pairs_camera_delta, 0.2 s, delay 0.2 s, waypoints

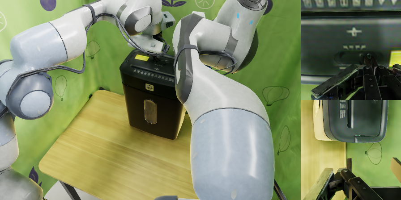R 186 -137 802, -7 22 97, 32 -92 23, 66. L 24 -184 997, 11 53 84, -92 -26 28, 5. Camera 1001, 0 -69 -72

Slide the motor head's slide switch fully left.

R: position x=+0 y=+0 z=+0 rotation rx=+0.0 ry=+0.3 rz=+0.0 grip=-1 | L: position x=+1 y=-2 z=-4 rotation rx=+0.4 ry=-0.7 rz=+0.9 grip=+30
